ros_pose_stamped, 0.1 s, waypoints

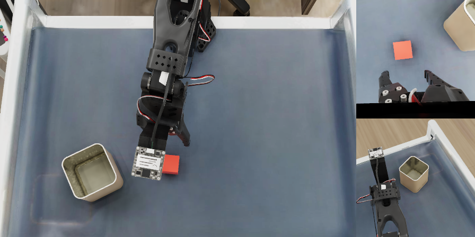R 216 -30 56, 27 -5 -96, -13 -99 1, 50. Camera 361 11 713, -26 -2 -96, -8 100 0
pose: {position: {x: 0.2163, y: -0.0295, z: 0.0557}, orientation: {x: 0.989, y: -0.062, z: 0.136, w: 0.015}}
gripper: {position: 0.0504}

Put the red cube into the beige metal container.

pose: {position: {x: 0.2267, y: -0.0347, z: 0.0577}, orientation: {x: 0.988, y: -0.066, z: 0.136, w: 0.012}}
gripper: {position: 0.0500}
